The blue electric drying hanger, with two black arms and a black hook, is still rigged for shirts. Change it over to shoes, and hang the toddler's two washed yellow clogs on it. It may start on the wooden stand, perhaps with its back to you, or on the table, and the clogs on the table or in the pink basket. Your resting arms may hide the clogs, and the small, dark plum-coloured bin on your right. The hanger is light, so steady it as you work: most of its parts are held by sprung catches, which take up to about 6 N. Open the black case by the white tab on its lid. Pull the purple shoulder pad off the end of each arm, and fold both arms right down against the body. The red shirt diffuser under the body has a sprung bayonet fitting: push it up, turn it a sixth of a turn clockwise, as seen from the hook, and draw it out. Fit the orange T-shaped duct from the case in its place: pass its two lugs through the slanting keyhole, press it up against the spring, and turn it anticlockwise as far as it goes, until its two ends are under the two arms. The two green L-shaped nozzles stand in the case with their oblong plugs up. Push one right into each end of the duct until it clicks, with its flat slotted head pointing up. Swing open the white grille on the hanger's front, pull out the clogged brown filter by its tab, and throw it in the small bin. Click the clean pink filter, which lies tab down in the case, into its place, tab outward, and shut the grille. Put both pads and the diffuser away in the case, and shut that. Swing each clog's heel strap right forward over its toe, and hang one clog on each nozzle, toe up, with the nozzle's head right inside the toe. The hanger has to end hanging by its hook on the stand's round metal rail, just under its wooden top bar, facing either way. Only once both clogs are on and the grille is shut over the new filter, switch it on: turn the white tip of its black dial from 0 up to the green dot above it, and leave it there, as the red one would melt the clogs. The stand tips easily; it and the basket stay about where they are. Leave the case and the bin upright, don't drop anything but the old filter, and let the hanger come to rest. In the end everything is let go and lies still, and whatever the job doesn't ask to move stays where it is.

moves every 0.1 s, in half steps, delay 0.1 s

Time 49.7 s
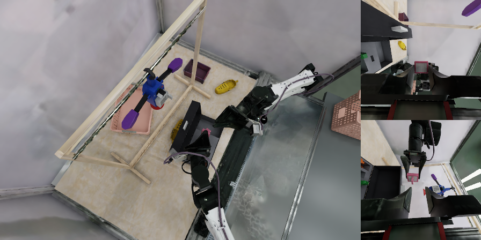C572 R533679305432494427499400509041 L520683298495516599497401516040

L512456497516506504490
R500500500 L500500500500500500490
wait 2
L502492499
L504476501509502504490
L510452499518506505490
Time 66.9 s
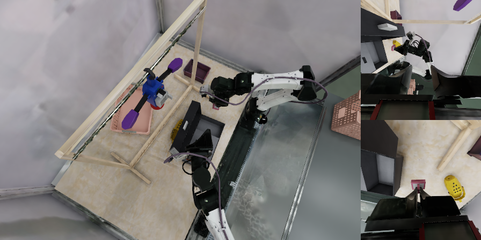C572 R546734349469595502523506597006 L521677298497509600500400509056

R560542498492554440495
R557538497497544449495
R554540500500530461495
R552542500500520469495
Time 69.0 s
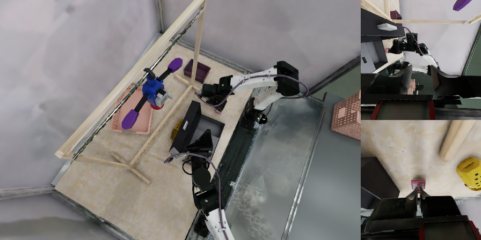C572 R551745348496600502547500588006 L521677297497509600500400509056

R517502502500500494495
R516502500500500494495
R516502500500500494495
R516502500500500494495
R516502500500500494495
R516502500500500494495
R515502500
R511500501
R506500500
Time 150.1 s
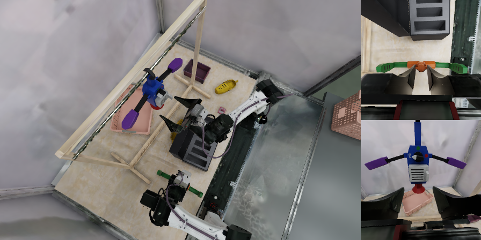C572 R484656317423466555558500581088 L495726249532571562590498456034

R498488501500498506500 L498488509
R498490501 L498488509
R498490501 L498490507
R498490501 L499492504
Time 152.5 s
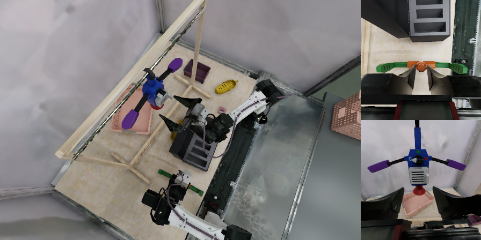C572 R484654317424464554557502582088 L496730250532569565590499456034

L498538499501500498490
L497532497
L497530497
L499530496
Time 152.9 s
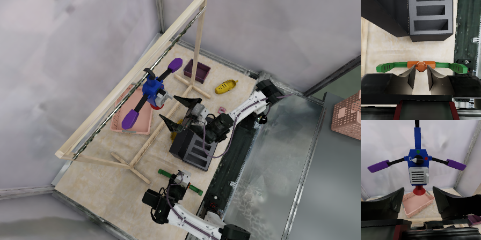C572 R484654317424464554557502582088 L495732251532569565590499456034

L501530496
L501528496
L501526496
L501526496
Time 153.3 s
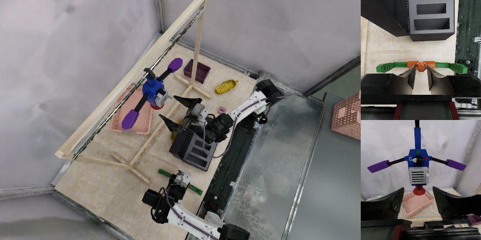C572 R484654317424464554557502582088 L495733251532569565590500456034

L501524496
L502524493
L502522493
L502522493
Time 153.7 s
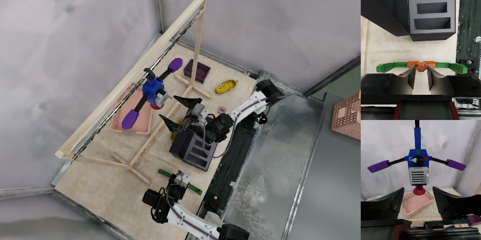C572 R484654317424464554557502582088 L495734251532569565590500456034

L502520493
L502520493
L502520493
L502520493499500498525
L502520493499498498525
L503518495499500498523
L501516496
L500516494
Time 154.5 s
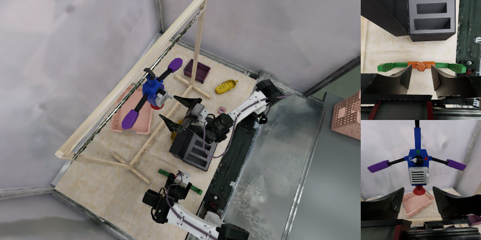C572 R484654317424464554557502582088 L495734251532567566590500456058

L500516492
L500518492
L500518492
L500518492
L500516492
L498512492494500500500
L498512492
L500510492
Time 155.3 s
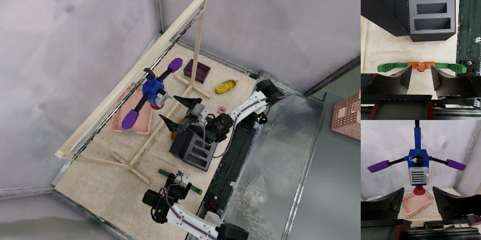C572 R484654317424464554557502582088 L495735251533567566590500456058

L498510492
L498510492
L498510492
L498510492
L498510492
L498510492
L498510492
L498508492
L500506494
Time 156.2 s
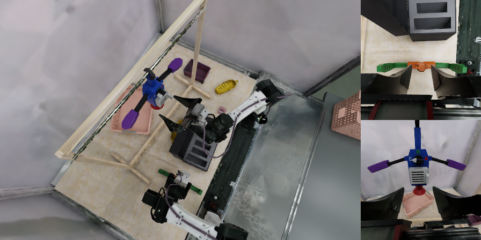C572 R484654317424464554557502582088 L495735251533568566590499456058

L500504494
L501504496
L501504496
L501502498
L501502498
L501502498
L503502497
L501502496
L501502498
L501502498
L501502498
L501502498
L503502497
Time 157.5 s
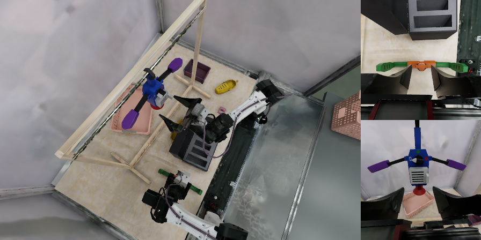C572 R484654317424464554557502582088 L495736250532569565590499456058

L501502498
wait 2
L498484492
L495468489499500502500
L499426490507496502530
L505386495513492501530
R495496504 L534346509528480497522
R489492505 L566322523543470490500
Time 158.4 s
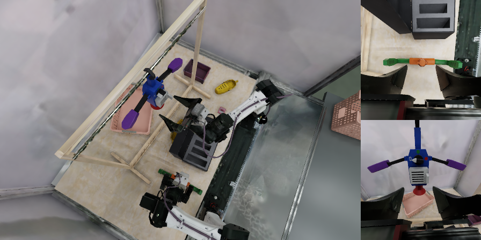C572 R484654317424464554557502582088 L493728248529569567591501459087

R478488512502500501500 L598310533555470487500
R468488519 L610302538560472484500
R457488526504498499500 L611300542560482484500
R450488530504496499500 L611302542559490482500
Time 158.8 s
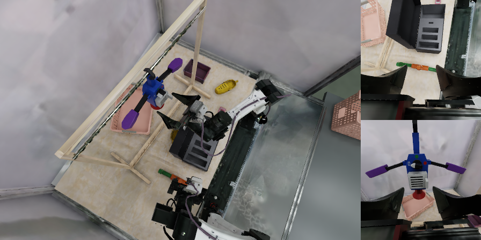C572 R481651320425462555558503581088 L504703251516554583596512474087

R451488526504494499500 L615306541554504479500
R454490521504494499500 L614306537549514476500
R463498508503494497500 L602308539544522471500
R471504502503494497500 L589312538537526467500
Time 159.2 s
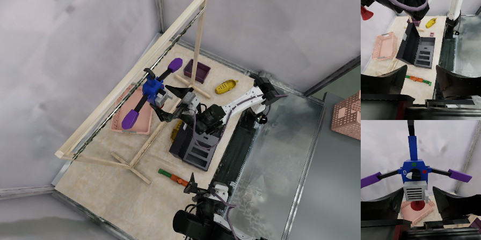C572 R474648326426460554558503581088 L522673257519530593596514476087

R482506496503496495500 L577332533530526467500
R489506497 L569346527527526470500
R493504498 L549384520520520476500
R496504499 L533410516516516481500
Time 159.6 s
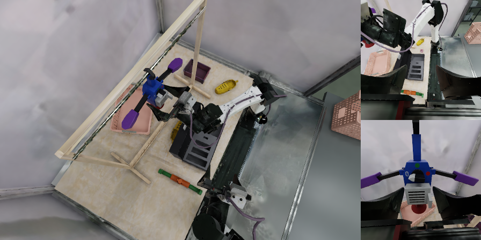C572 R473648326425461553557501582088 L532655260533517593594505466087

R496506499 L519438509512510491500
R496506501 L514454505511508495500
R498504501 L513464501511506501500
R498504501 L512468499509506504500
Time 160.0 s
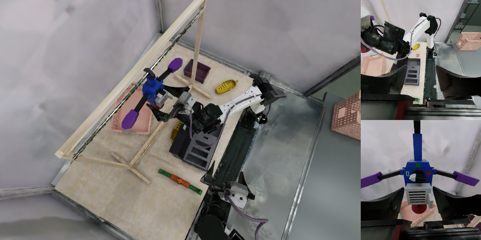C572 R473648325424461552557501582088 L534649262537512592593498463087

R501506502 L512476497510506506500
R502506501 L514480496508508506500
R502506501 L514480496508508506500
R502506501 L512480497508506506500
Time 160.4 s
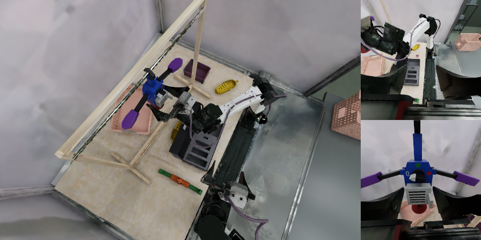C572 R473648325424461552557501582088 L534649262537511592593497463087

R502506501 L512480497507506504500
R502506501 L512480497507506504500
R502506501 L512480497508506506500
R502506501 L512480497508506506500
R502506501 L512480497508506506500
R502506501 L512480497508506506500
L512480497508506506500
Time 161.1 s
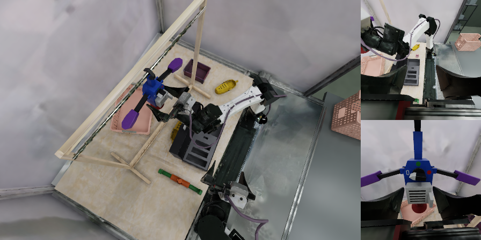C572 R472649325424461552556501583088 L534649262538511592593497462087

R502498501 L510480497508506506500
R503496503 L508482498507504504500
R503496503 L504488499505502503500
R502496501 L502494499
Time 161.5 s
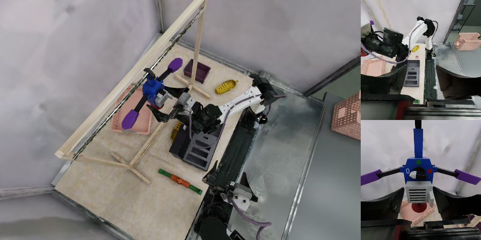C572 R472650325424462552556500583088 L535647262539510591592500460087

R503496503 L502496499
R503496503 L502496499
R503496503 L502496499
R502496501 L502496499
R503496503
R502496501
R503496503
R503496503
R502496501
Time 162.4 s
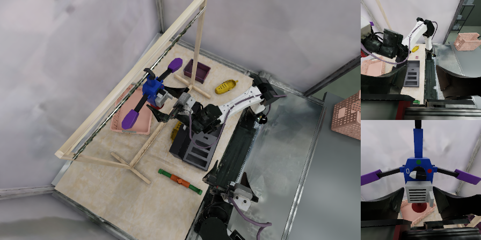C572 R472650325424462552556501583088 L535647262540509591592500460087

R502496501
R503496503
R502496501
R502496501
R502496501
R503496503
R503494503
R503496503
R502496501
R503496503
R502496501
R503496503498500501460
R503496503498500501460
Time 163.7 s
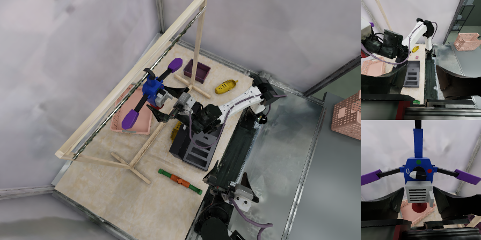C572 R472650325424462552556501583078 L536646262540509591592501460087

R502496501498500501460
R502496501500502500460
R502496501500502500460
R502496501500502500460
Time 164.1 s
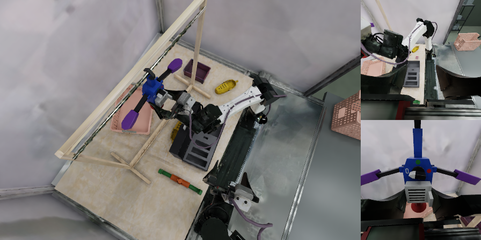C572 R472650325424462552556501583062 L536646262540509591592501460087

R502496501
R503496503
R502496501
R502496501
R502496501
R502496501
R502496501
R502496501
R502496501
R502496501
R502496501
R502496501
R502496501
R502496501
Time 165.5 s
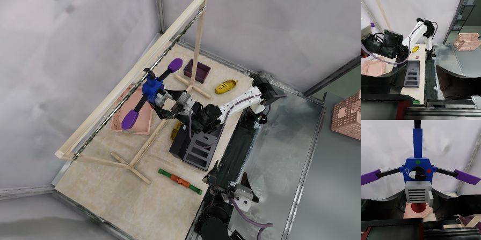C572 R472650325424462552557500582062 L535646262540509591592501460087

R502496501
R502484501497500503490
R503472503
R501468504
R500462506497498505490
R499462504498496507490
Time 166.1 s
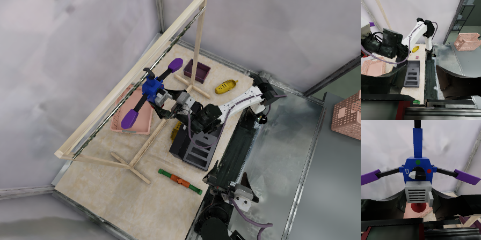C572 R472649326424464554558499581062 L535646262540509591592501460087

R501464504498496509490
R501466504497496511490
R503468503497496511490
R501472502499496511490
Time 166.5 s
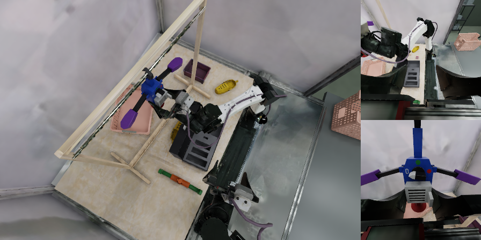C572 R472649326424465554558498581062 L535646262540509591592501460087

R500478500499494511490
R500478500499494511490
R500478500499494511490
R500478500499494511490
R500478500499496511490
R500478500499494511490
R500476500499494511490
R500478500499494511490
R500478500499494511490
R500476500499494511490
R500478500499494511490
R500478500499496511490
R500478500499496511490
R500478500499494511490
R500478500499494511490
R500478500499494511490
R500478500499494511490
R500478500499494511490
R500478500499494511490
R500478500499496511490
R500478500498496509490
R502478499498496509490
R502478499498496509490
R502478499498496509490
R500478500498496509490
R500478500498496509490
R502478499498496509490
R502480499498496509490
R501480498498496509490
R501480498498496509490
R501480498498496509490
R502480499498496509490
R502480499498496509490
R501480498498496509490
R503480497498496509490
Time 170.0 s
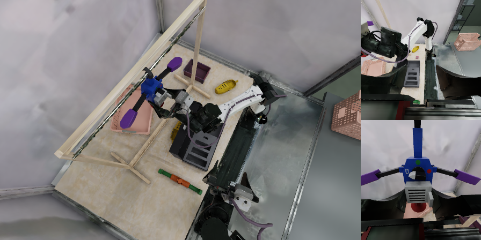C572 R472649326424464554558499581062 L535646262540509591592501460087

R503480497498496509490
R503480497498496509490
R503480497500496508490
R503480497500496506490
R503480497500496506490
R503480497500496506490
R503482497500496506490
R503482497500496506490
R503482497500496506490
R503482497500498506490
R503482497500498506490
R503482497500498506490
R503482497500498506490
R503482497500498506490
R503482497500498506490
R503486497500498506490
R501492498
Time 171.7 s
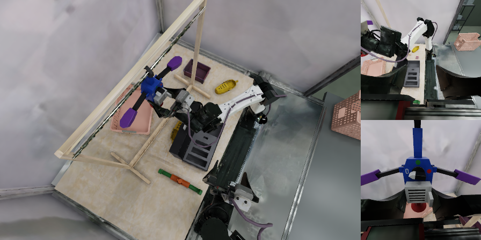C572 R472647326424463553557500582062 L535646262540509591592501460087

R501496498
hold
hold
hold
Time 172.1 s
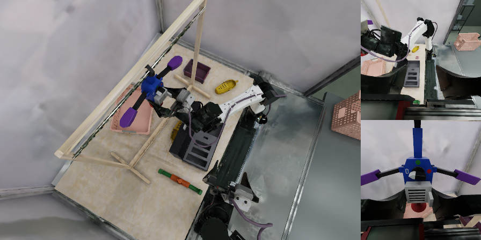C572 R472646326424462554557501582062 L535646262540509591592501460087

hold
hold
hold
hold
hold
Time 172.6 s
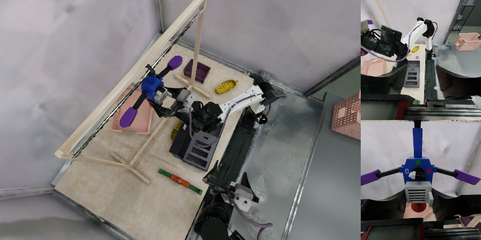C572 R472646326425462553557502582062 L535646262540509591592501460087

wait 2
R500504494501498498490
R501504487
R503504474501494498490
R505504464501492498490
R508504452499488498490
R509504448499488498490
R508504454499490498490
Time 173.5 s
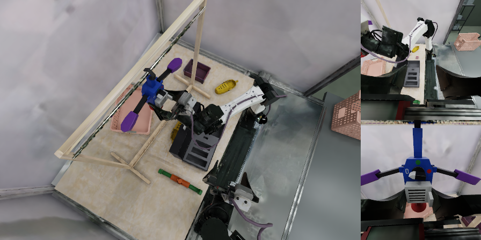C572 R473646322423461551554502584062 L535646262540509591592501460087

R507504465499492498490
R505504472499494498490
R506504476499494498490
R504504476
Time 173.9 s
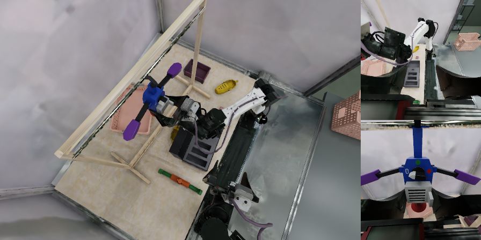C572 R474646316421461547551502586062 L535646262540509591592501460087

R505504480
R505504480499494498490
R505504480
R504504484
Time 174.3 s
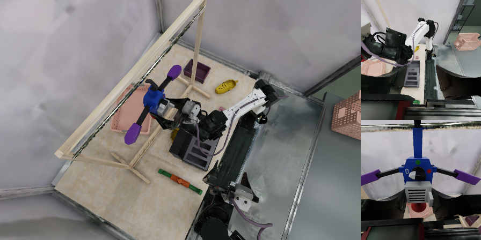C572 R474646314420461546549502587062 L535646262540509591592501460087

R503504487
R502504491
R501504496
R501504496
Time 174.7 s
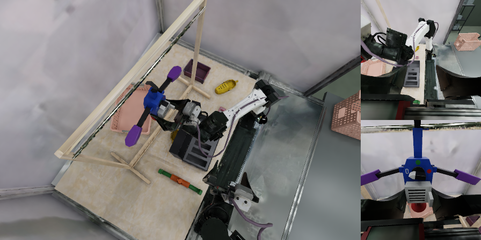C572 R475646313419461545548502588062 L535646262540509591592501460087

R501504496
R501504496
R501504496
R501504496
R501504496
R501504498
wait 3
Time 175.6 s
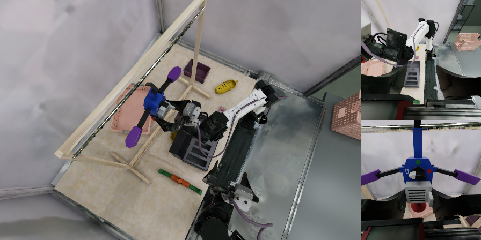C572 R475646312419462544548501588062 L535646262540509591592501460087

hold
R504504493498494501490
R510504485498486501490
R522500473491472506490
R532494464486458510490
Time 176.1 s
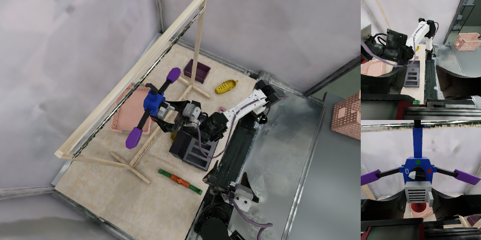C572 R474649310417463541544501590062 L535646262540509591592501460087

R543472468476444517490
R551452474467434523490
R554444477463428525490
R555448475461424523490
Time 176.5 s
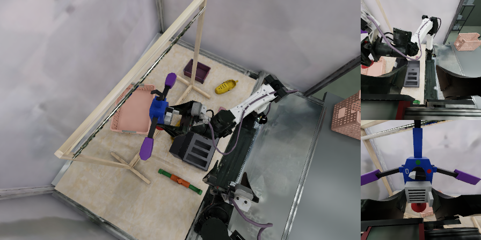C572 R480648305410462523521510597062 L535646262540509591592501460087

R552460480464422518490
R552474478466422511490
R563484472471418506490
R572484468471418502490
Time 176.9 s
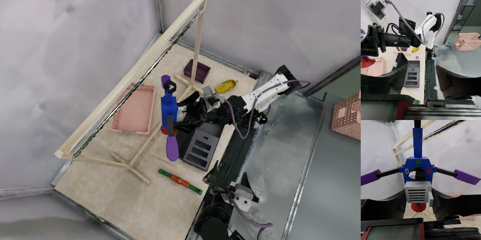C572 R488643302410458492480527594062 L535646262540509591592501460087

R590486465477416498490
R605482465481416497490
R622490463488418495490
R634498459496420495490
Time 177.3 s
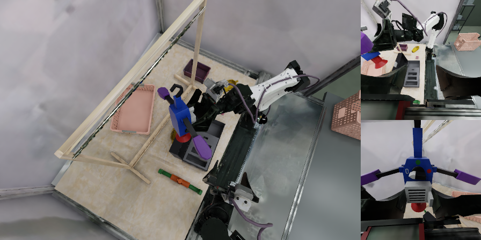C572 R500643298416460463449535579062 L535646262540509591592501460087

R647512447512424499490
R652526440524430504490
R646536435533442516490
R635544434538454527490
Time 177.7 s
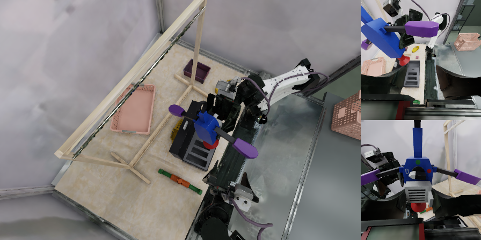C572 R523645290438466430422532554062 L535646262540509591592501460087

R604544441537472536490
R570540452533488539490
R526530474522504535490
R497522488516514529490
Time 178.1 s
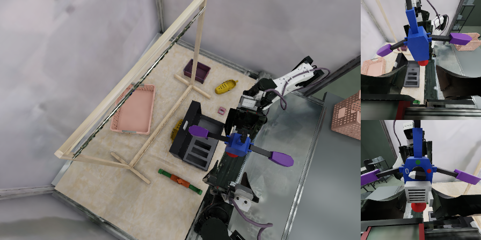C572 R544650279464472411407512534062 L535646262540509591592501460087

R478514502507518519490
R469508508501520512490
R470500510498520509490
R470498510496520507490
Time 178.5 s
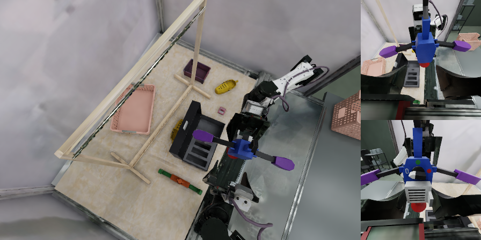C572 R546653277467476409406503533062 L535646262540509591592501460087

R472490510494518508490
R472484510492518508490
R472484512492518508490
R472484512492518508490
R472484512492518508490
R472484512492518508490
R472484512492518508490
R472484512494518508490
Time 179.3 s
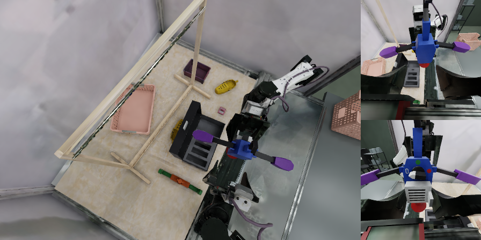C572 R546653277467476409406503533062 L535646262540509591592501460087

R474484509494516508490
R477488508495514505490
R479490508495512504490
R481492507494512502490
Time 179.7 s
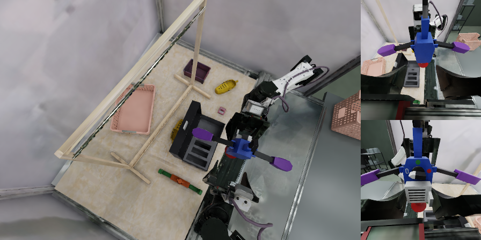C572 R546652277465475410407500536062 L535646262540509591592501460087

R481492507494512502490
R481492505496510501490
R483494507496510501490
R483494507496510501490
